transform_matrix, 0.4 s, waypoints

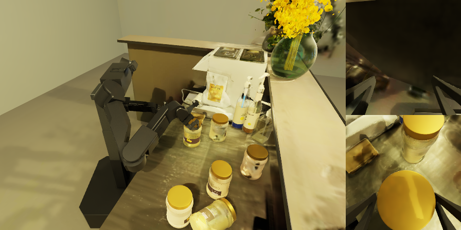R 546 -208 148, 55 31 -78, 50 -87 0, 99. L 416 257 -119, 85 8 -52, 1 -99 -14, 99. Base. Camera 440 -1050 779, 0 83 -56, 100 0 0
right matrix: 0.674 0.496 0.547 0.546 0.385 -0.868 0.313 -0.208 0.630 -0.001 -0.776 0.148; gripper: 0.099
left matrix: 0.527 0.005 0.850 0.416 -0.114 -0.990 0.077 0.257 0.842 -0.138 -0.521 -0.119; gripper: 0.099
base: 0.000 0.000 0.000

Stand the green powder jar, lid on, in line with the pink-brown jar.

right matrix: 0.676 0.494 0.547 0.550 0.383 -0.870 0.311 -0.207 0.629 0.000 -0.777 0.147
left matrix: 0.526 0.005 0.851 0.416 -0.115 -0.990 0.077 0.257 0.843 -0.138 -0.520 -0.119
base: 0.000 0.000 -0.001
